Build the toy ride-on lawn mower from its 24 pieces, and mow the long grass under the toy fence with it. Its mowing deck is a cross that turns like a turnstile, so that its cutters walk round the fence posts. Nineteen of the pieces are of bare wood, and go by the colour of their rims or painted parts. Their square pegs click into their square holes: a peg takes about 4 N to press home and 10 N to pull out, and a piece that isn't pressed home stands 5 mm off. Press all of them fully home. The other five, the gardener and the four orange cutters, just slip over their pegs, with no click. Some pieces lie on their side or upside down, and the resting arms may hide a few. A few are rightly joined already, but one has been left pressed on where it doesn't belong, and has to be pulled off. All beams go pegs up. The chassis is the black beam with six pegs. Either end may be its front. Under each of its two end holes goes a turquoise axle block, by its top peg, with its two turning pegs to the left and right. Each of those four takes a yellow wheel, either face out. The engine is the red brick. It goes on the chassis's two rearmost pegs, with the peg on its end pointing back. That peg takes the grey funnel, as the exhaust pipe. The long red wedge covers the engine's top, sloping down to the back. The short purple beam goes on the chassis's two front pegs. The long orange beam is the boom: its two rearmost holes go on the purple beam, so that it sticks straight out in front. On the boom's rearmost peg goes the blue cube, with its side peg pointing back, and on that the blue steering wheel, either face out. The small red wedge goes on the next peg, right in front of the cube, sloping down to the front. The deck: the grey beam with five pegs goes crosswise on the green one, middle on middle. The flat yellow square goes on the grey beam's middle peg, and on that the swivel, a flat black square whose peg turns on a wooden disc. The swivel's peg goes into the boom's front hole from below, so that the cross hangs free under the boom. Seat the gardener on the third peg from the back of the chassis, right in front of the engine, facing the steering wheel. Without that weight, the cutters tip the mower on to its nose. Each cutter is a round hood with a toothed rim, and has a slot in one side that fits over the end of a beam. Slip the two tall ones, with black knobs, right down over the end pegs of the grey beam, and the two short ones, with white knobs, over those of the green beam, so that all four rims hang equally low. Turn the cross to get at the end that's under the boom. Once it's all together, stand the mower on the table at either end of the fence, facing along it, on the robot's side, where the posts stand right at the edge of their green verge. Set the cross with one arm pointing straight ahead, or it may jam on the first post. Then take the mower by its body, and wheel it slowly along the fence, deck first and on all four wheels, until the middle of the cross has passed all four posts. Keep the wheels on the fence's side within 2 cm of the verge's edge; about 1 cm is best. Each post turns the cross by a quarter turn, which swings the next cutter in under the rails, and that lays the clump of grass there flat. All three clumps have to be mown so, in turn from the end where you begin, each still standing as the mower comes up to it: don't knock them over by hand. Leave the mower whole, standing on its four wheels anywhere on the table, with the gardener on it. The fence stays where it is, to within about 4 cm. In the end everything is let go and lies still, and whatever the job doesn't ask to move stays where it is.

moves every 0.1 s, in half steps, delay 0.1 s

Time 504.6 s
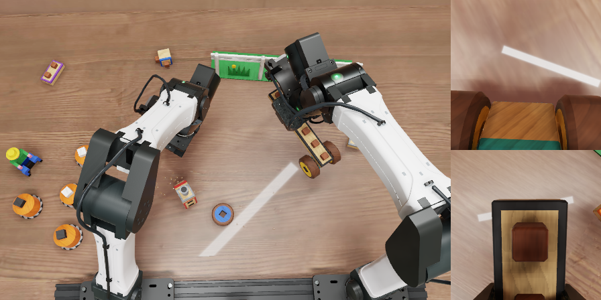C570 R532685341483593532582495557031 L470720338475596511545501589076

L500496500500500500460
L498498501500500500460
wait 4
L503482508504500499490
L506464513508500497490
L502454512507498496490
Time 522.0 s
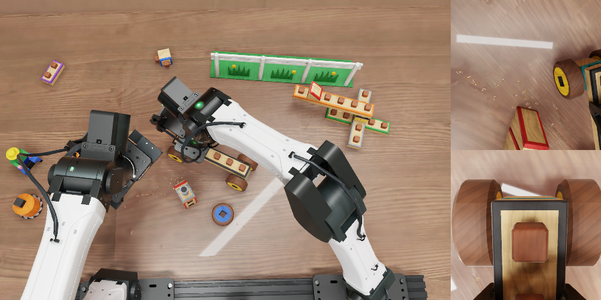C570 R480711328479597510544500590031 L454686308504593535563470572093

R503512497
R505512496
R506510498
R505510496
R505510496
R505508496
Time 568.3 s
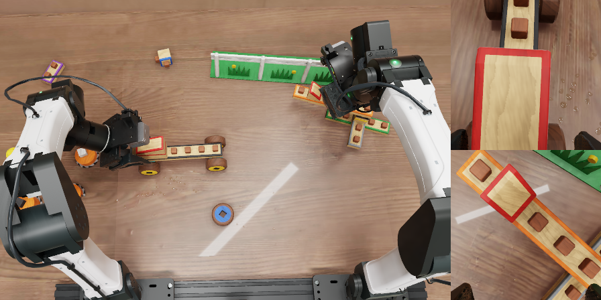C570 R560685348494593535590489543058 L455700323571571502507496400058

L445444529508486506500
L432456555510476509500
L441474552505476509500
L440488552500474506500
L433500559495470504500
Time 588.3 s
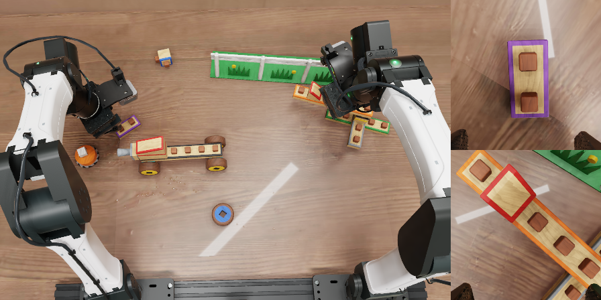C570 R560685348494593535590489543058 L433706345520597515555502416057

L526560483488494496500
L524576471482492496500
L517582475484490497500
L514582474482492498500
L512584468480494496500
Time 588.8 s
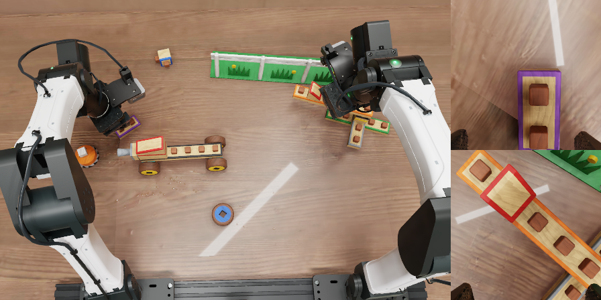C570 R560685348494593535590489543058 L437712347520596519557505418057

L511582469480494496500
L511578469482496496500
L511574469482498496500
L510568467482498498500
L508562468482498498500
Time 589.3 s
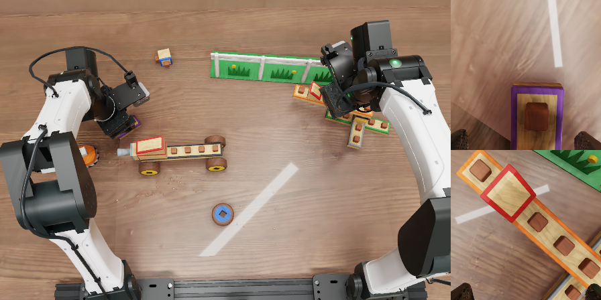C570 R560685348494593535590489543058 L438717348520596519559504419057

L507556466482498496500
L500550470484498497500
L495546474487496498500
L493544479489496498500
L492544477487496498500
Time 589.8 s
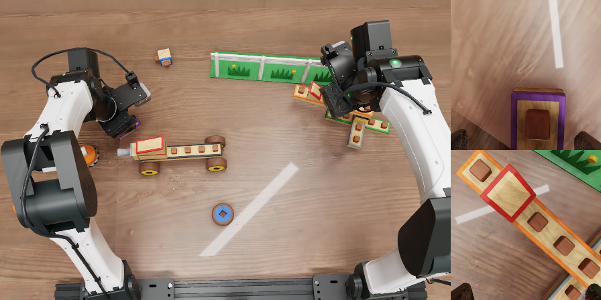C570 R560685348494593535590489543058 L438718349520596520559505419057

L494544475487496498494
L495544474487496498494
L495544474487496498500
L497546472484496497500
L497546472484498497500
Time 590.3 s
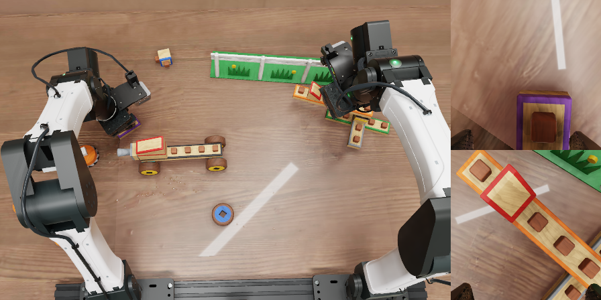C570 R560685348494593535590489543058 L438718349519596521559505420052

L497540473487498498500
L497528480491498499494
L497512491496498499494
L495504498
L496502499
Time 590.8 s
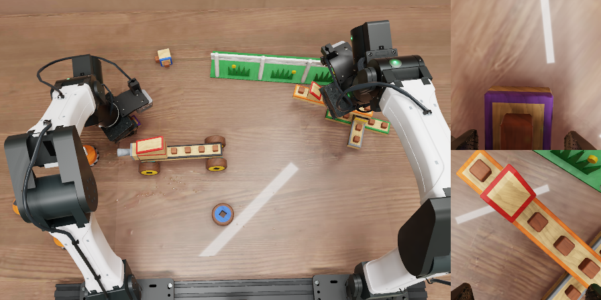C570 R560685348494593535590489543058 L438723346520597515559500420047

hold
hold
L500500500500500500494
L500500500500500500494
hold
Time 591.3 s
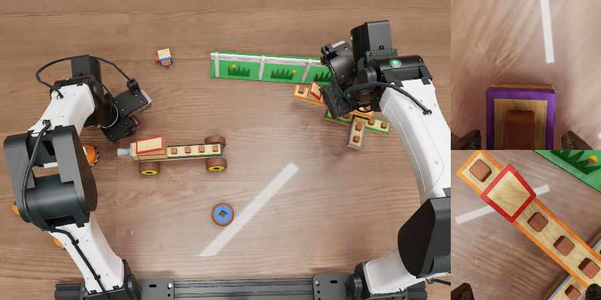C570 R560685348494593535590489543058 L438723346520597515560500420041

hold
hold
hold
L500500500500500500460
L500500500500500500460
L500500500500500500471
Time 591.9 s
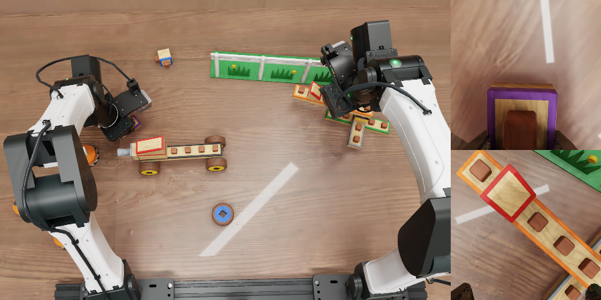C570 R560685348494593535590489543058 L438723346520597515560500420031

L500500500500500500470
L500500500500500500470
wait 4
L499478509504500501490
L497458516507500502490
L497438516507500502490
L496420520511500502490
L496400520511500502490
L498382513509500501490
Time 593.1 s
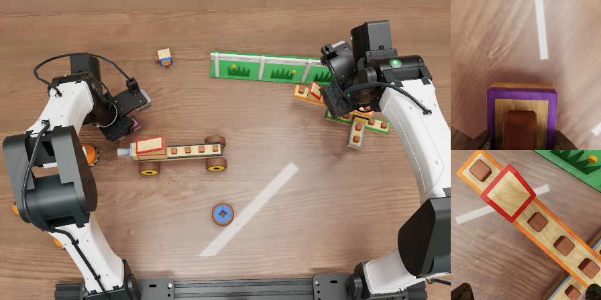C570 R560685348494593535590489543058 L438719343521597510560495420031

L496352520513500502490
L496332527518500502490
L507322527520504504490
L520322523522508503490
L549366513522516503490
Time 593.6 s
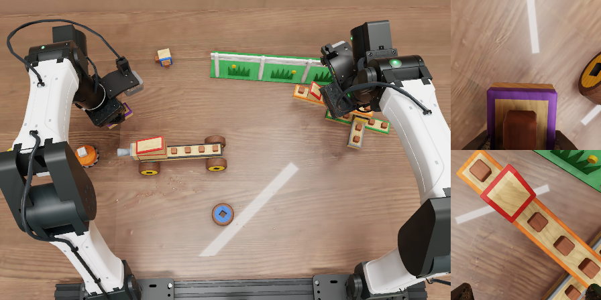C570 R560685348494593535590489543058 L438694343521597507560493420031

L573406505522522501490
L596434491517528501490
L569446491513520500490
L566454484513520500490
L574462477512522498490
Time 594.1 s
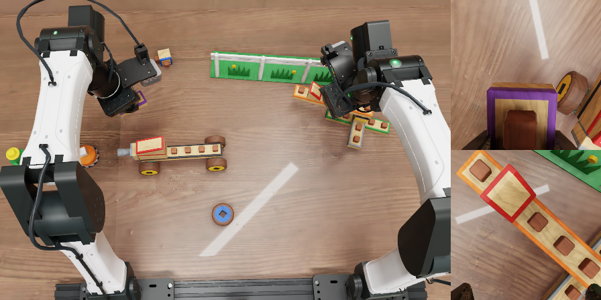C570 R560685348494593535590489543058 L450686343521597510550498413031

L592466471512528498490
L573468477510524499490
L570470476512524498490
L574474470512526498490
L591472463512530498490
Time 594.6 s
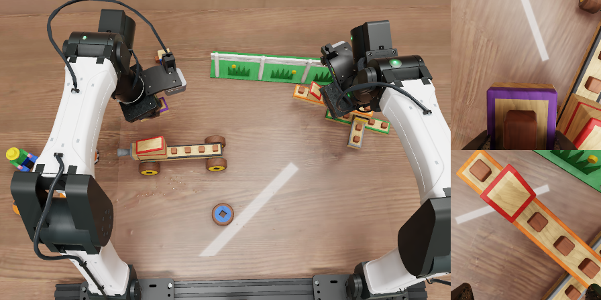C570 R560685348494593535590489543058 L464685339523597508537499407031

L569470472511524496490
L566472469511524496490
L571474465511526496490
L589474457511532496490
L567472467511526496490
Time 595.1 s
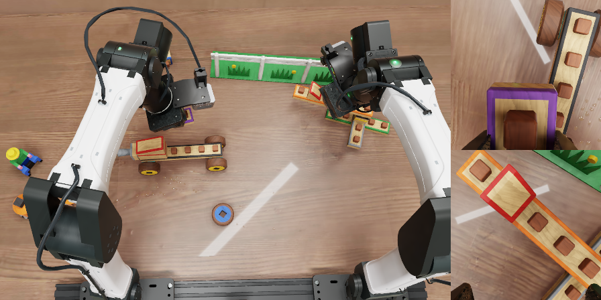C570 R560685348494593535590489543058 L479685333524597506521501402031

L557494468509522497490
L553516469509522497490
L559526463508524497490
L543528471508518497490
L523522482507512496490
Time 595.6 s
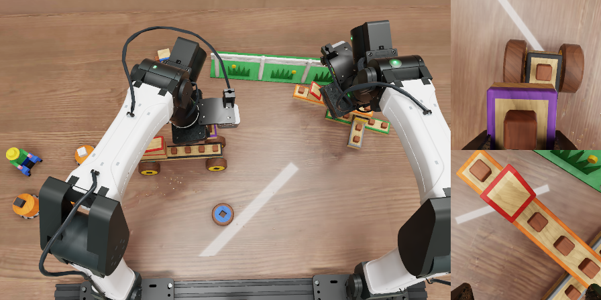C570 R560685348494593535590489543058 L489693328526597505509502400031

L511516488508508497490
L509506490508508497490
L510502492508508497490
L511498494508508497490
L511498494508508497490
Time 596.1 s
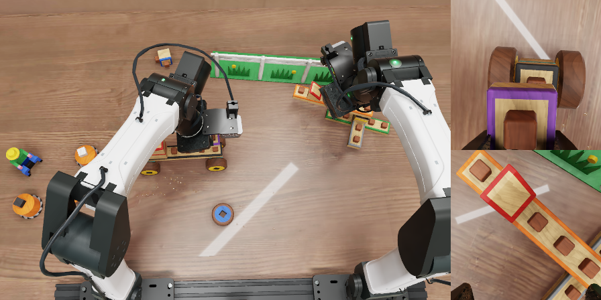C570 R560685348494593535590489543058 L489699328526596505509503400031

L511498494508506497490
L510498492506506498490
L510498492506506498490
L511496494506506498490
L511492494506506498490
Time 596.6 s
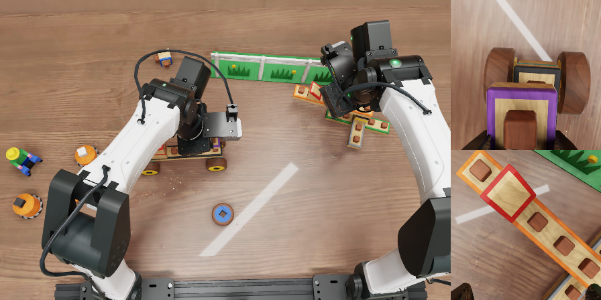C570 R560685348494593535590489543058 L489702328526596506509503400031

L511488494506506498490
L511486494506506498490
L511486494506506498490
L511484496506506498490
L511484496506506498490
L509484497506506498490
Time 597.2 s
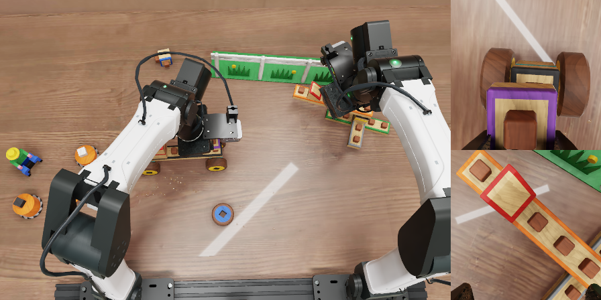C570 R560685348494593535590489543058 L489703327526596505508503400031

L506484498506506498490
L502488499
L502494499
hold
hold
